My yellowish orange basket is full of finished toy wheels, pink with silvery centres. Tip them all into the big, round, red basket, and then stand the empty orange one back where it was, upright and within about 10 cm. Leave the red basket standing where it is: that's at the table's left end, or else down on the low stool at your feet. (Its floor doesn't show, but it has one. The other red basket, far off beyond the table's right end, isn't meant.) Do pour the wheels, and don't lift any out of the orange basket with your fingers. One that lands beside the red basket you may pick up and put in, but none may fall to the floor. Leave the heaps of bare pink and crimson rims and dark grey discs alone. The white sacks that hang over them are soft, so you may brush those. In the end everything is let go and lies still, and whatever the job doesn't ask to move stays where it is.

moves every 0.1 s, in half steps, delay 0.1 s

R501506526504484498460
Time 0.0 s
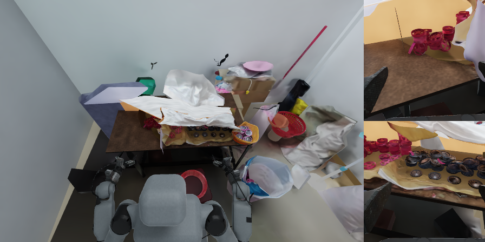C550 R569752381477527593597498525101e579763225 L402750382523525594597502476100e394766227

R500512554506470497460
R513522567506466497460
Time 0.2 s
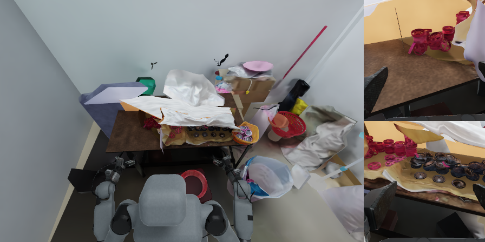C550 R567752384469525592594496533081e583762229 L402750382523525594597502476100e394766227

R511522567508466497460e593466585
R515524569506468495469e586460594
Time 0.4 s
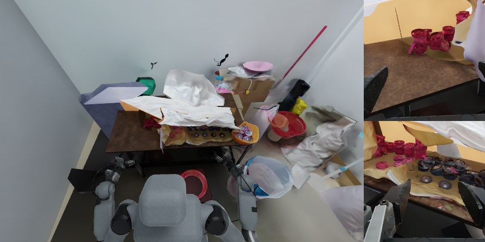C550 R567753389460523588590495543060e590761235 L402750382523525594597502476100e394766227

R515528567504466496482
R519524568503468494494
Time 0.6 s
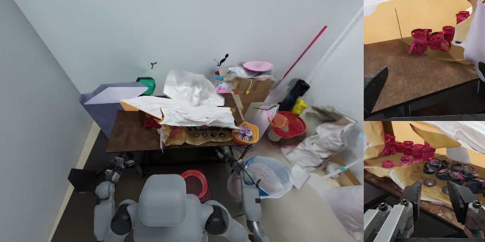C550 R567756397446521582582491556032e601755247 L402750382523525594597502476100e394766227

R525526570501470492500
R531522567499472488500
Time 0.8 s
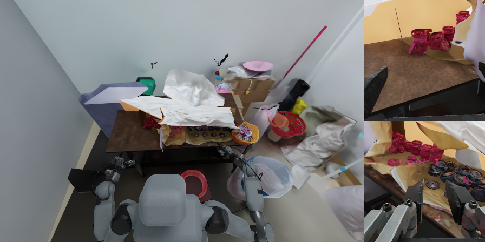C550 R568757402439521576576489564029e606753255 L402750382523525594597502476100e394766227

R539520568498474484500
R547514563496478478500
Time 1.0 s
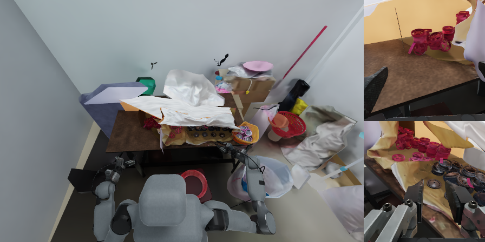C550 R570760409430525567565485574029e611748270 L402750382523525594597502476100e394766227

R554512559493484475500
R560504552493488471500
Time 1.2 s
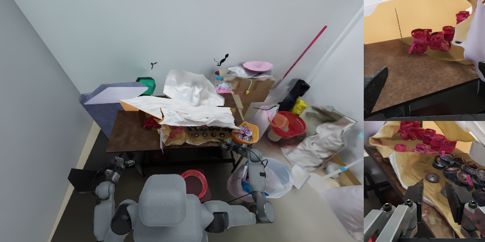C550 R575763415427533560557481580029e613744282 L402750382523525594597502476100e394766227

R561504546491492469500
R562502540491496469500
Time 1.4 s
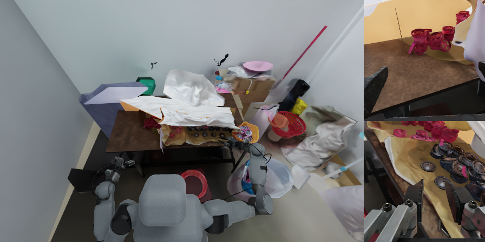C550 R579764418428541556552479582029e613742289 L402750382523525594597502476100e394766227

R562502536489498469500
R561500530489500467500e504444554
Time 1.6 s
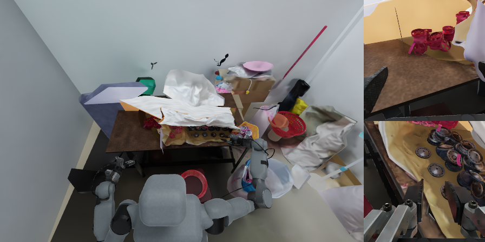C550 R587765422434554552547475585029e613737298 L402750382523525594597502476100e394766227

R559496526489500467500e505440548
R564502519486502465500
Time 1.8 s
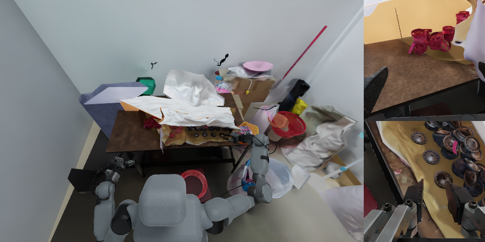C550 R591766425439561550544474586029e613733303 L402750382523525594597502476100e394766227

R562498520487502467500
R554496516487502467500
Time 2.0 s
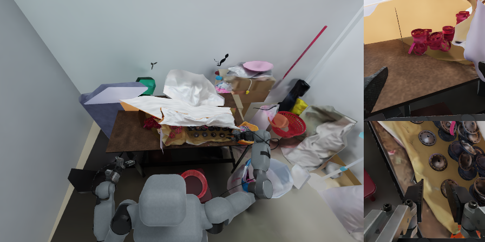C550 R599767426448571547541473587029e613728307 L402750382523525594597502476100e394766227

R554494514487504467500
R553492511485504467500e494446535
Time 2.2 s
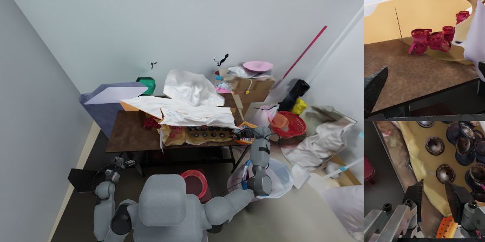C550 R606767428461582542538472588029e611723313 L402750382523525594597502476100e394766227

R551492507483506470500e493444533
R556492500483508468500
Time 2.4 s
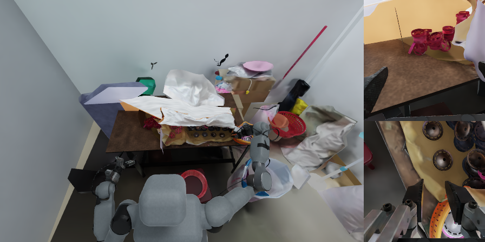C550 R612767429471588538536473589029e610719317 L402750382523525594597502476100e394766227

R552492499483508468500
R548488497483510470500
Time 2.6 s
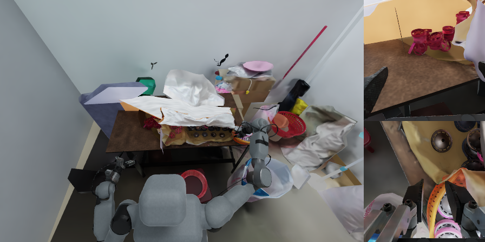C550 R618766428483593533536475590029e609714320 L402750382523525594597502476100e394766227

R550488493483510470500
R534492494488506481500
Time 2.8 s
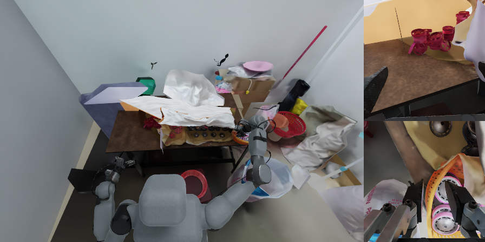C550 R622765428494596527536477590029e608709322 L402750382523525594597502476100e394766227

R527492493490506485500
R535492490488508481500
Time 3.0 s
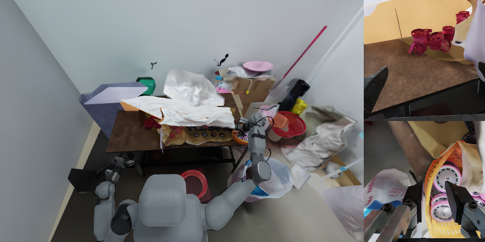C550 R626765427501597523537478590029e607705324 L402750382523525594597502476100e394766227

R531490493488508481500
R518494496493504489500
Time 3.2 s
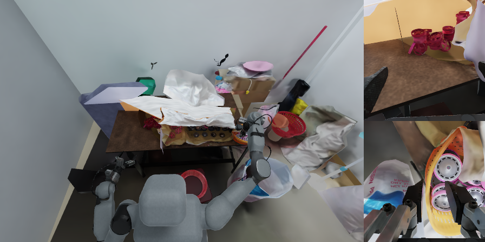C550 R629764427508598519538479590029e606702326 L402750382523525594597502476100e394766227

R518496496495504490500
R519496494495504490500
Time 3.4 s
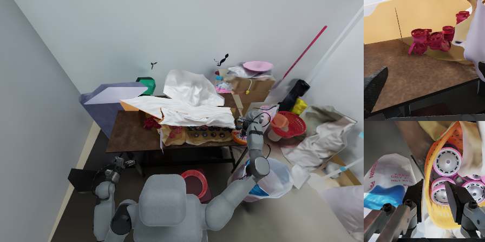C550 R631764426512598517538480590029e605700327 L402750382523525594597502476100e394766227

R514494497495504490500
R516494496493504491500
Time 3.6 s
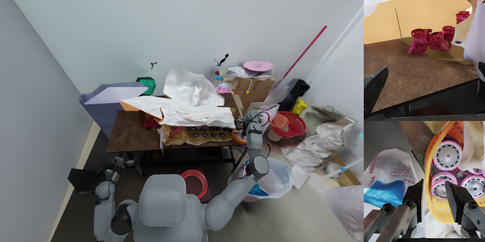C550 R632763426516598515539480590029e604699328 L402750382523525594597502476100e394766227

R516494496493504491500
R518494496495504490500
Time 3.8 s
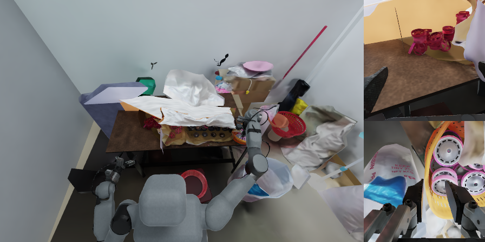C550 R633763425518597513539481590029e603698329 L402750382523525594597502476100e394766227

R514496497497504492500
R506496497
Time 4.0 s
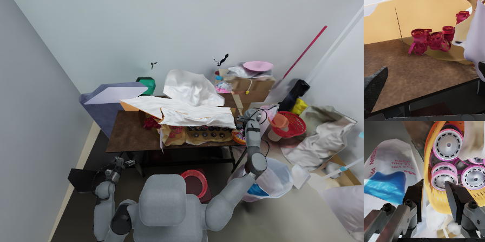C550 R635763425522597510540481590029e602696330 L402750382523525594597502476100e394766227

Re496486502
Re496488502
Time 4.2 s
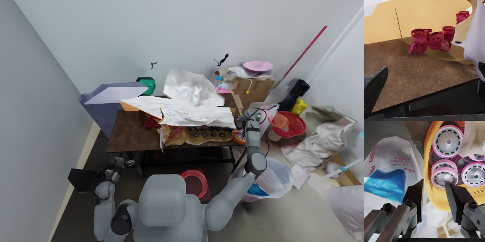C550 R636763425523597510540481590029e602696330 L402750382523525594597502476100e394766227

R504498500
hold
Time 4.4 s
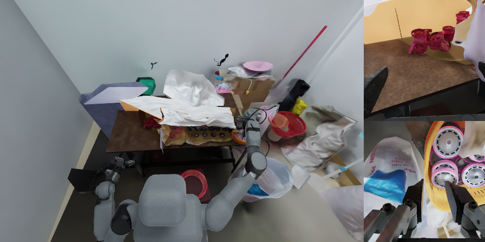C550 R636762425523597510540481590029e602695330 L402750382523525594597502476100e394766227

hold
hold
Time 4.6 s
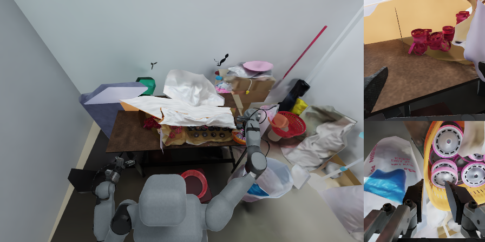C550 R636762425524597510540481590029e602695330 L402750382523525594597502476100e394766227

hold
R506528499498498500500
R512558501
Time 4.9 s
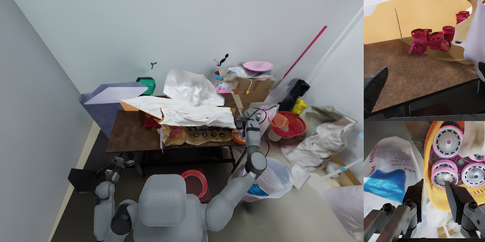C550 R636763425524597510540481590029e602695330 L402750382523525594597502476100e394766227

R515578494
R515576494498498502500
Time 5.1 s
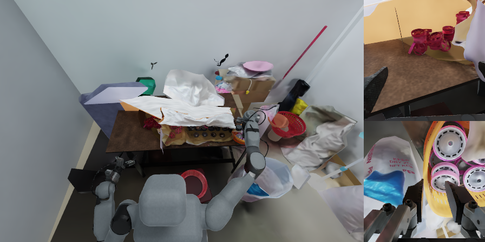C550 R637769426524597510539481590029e601697331 L402750382523525594597502476100e394766227

R510546495
R512538495
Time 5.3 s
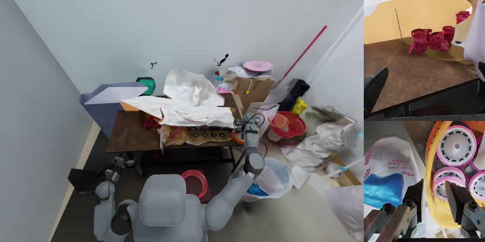C550 R638776425523597510538482591029e601700331 L402750382523525594597502476100e394766227

R510540503e489506511
R510544499e487508513
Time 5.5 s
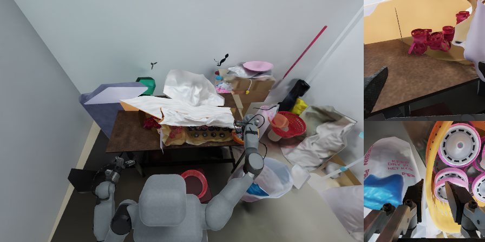C550 R639779426522597510539481590029e601701331 L402750382523525594597502476100e394766227

R514526495
R510522497
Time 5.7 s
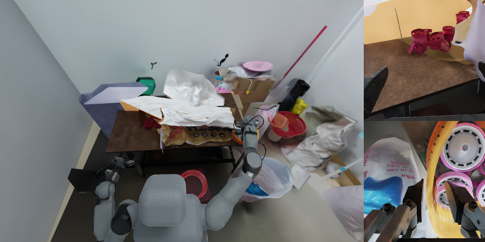C550 R639782426522597510538482590029e600702332 L402750382523525594597502476100e394766227

R506524499
R506524499
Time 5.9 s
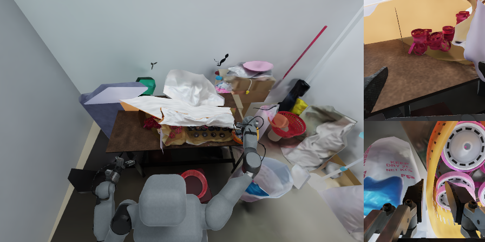C550 R640785426523597510539482590029e600703333 L402750382523525594597502476100e394766227

R504518500
R504516500
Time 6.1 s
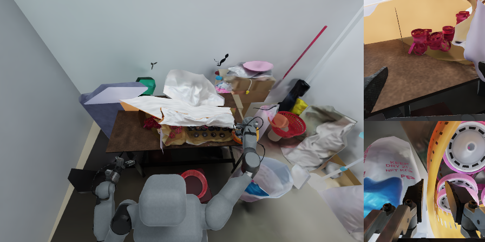C550 R641787426523597510538482590029e599704333 L402750382523525594597502476100e394766227

R504516500
R504516502
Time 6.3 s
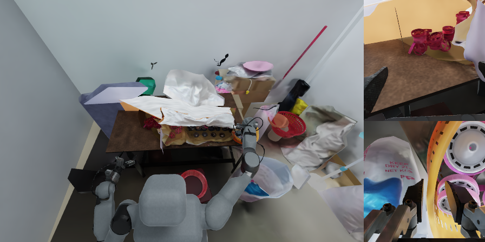C550 R641788426523597510539482590029e599704334 L402750382523525594597502476100e394766227

R504514504e484500516
R504508502498500500471e487496511
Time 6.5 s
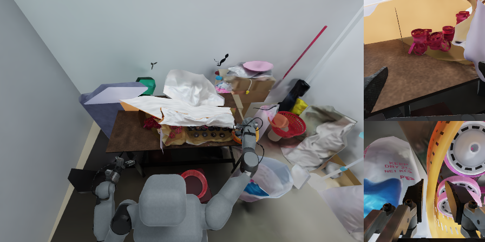C550 R641790426522597510539482590029e598705335 L402750382523525594597502476100e394766227

R510500497498500496471
R506496497500502498482
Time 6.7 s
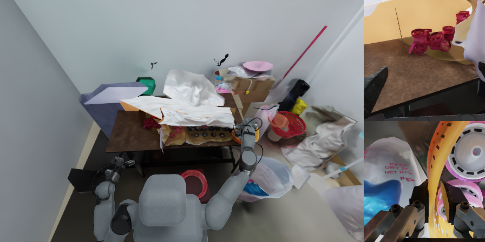C550 R641790427522597509538483591011e597705336 L402750382523525594597502476100e394766227

hold
hold
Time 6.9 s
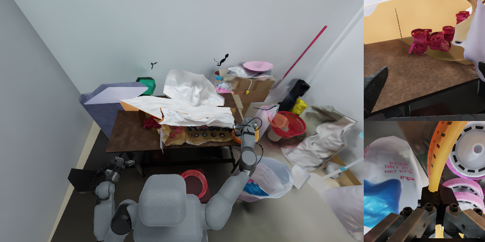C550 R641790426523597509539482591003e597705336 L402750382523525594597502476100e394766227

R504498500
hold
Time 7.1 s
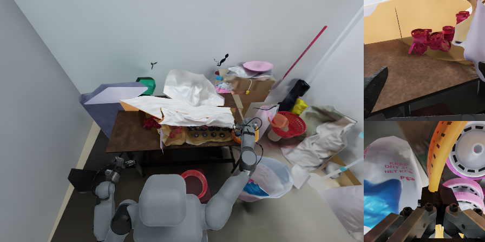C550 R641790426523597509539483591003e597705336 L402750382523525594597502476100e394766227

hold
hold
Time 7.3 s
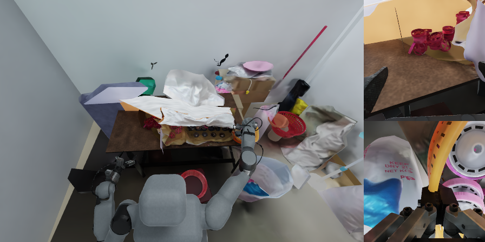C550 R642790426523597509539483591003e597705336 L402750382523525594597502476100e394766227

hold
R500484498
R498470496
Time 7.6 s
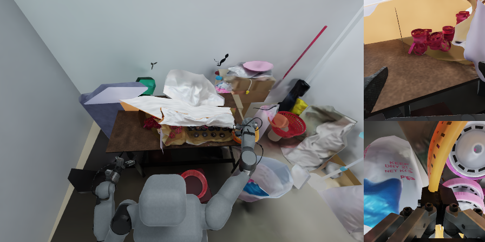C550 R642790426523597509539483591003e597704336 L402750382523525594597502476100e394766227

R493448493
R487436489500498500498
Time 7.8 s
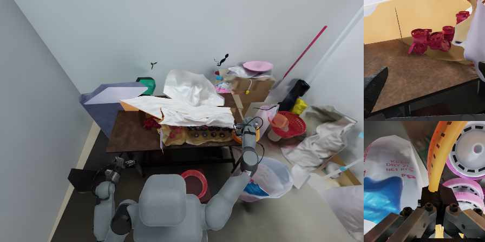C550 R642786425523597508539483590003e598702334 L402750382523525594597502476100e394766227

R472438483500494502498
R459446476498494502498
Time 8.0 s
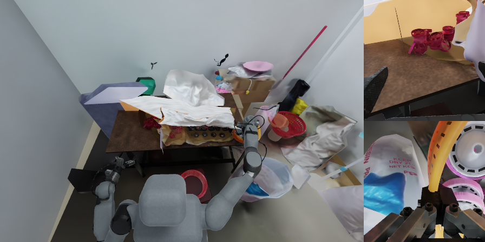C550 R640780423523597508539483591003e601699331 L402750382523525594597502476100e394766227

R451458469496494500498
R445462472496492500498
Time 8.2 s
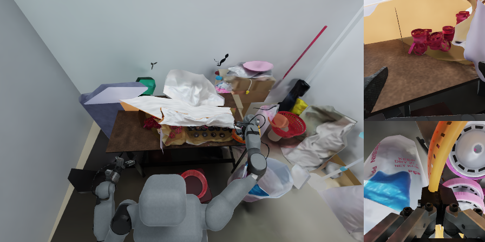C550 R637775420522597507538485591003e604696327 L402750382523525594597502476100e394766227

R442466468496490502498e521462466
R442468466496492502498e519460466
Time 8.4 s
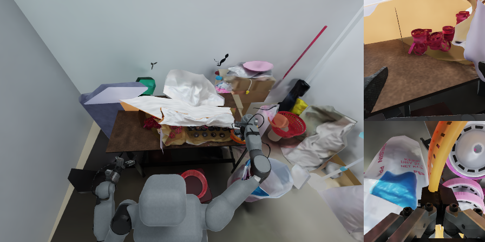C550 R631772417521598506536486592003e607693323 L402750382523525594597502476100e394766227

R448470463496492498498
R444474464496492500498
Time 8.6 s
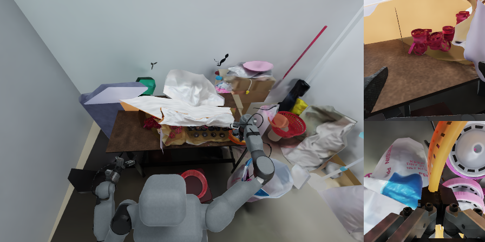C550 R626769413521598505534488593003e609690320 L402750382523525594597502476100e394766227

R442474464496492500498
R442474464496492500498e505460475
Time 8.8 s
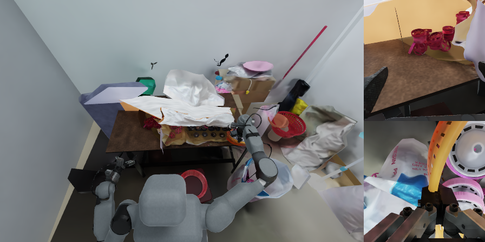C550 R620766409521598504532490594003e610688317 L402750382523525594597502476100e394766227

R440474464496492502498
R446474463496492500498
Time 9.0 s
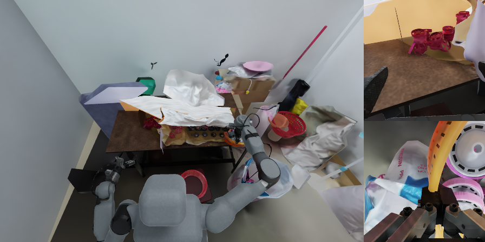C550 R614764405520598502530492595003e611684315 L402750382523525594597502476100e394766227

R446476461494492501498
R445478459494492501498
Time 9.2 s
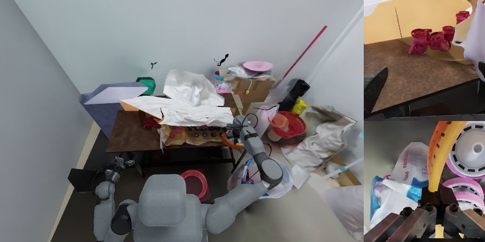C550 R608762401519598501528494596003e611680313 L402750382523525594597502476100e394766227

R444476462496492498498
R442476462496492500498
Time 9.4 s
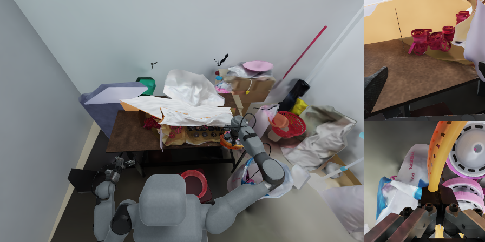C550 R604760398519598500527495596003e611677311 L402750382523525594597502476100e394766227

R442478462496492500498
R444482462496494500498
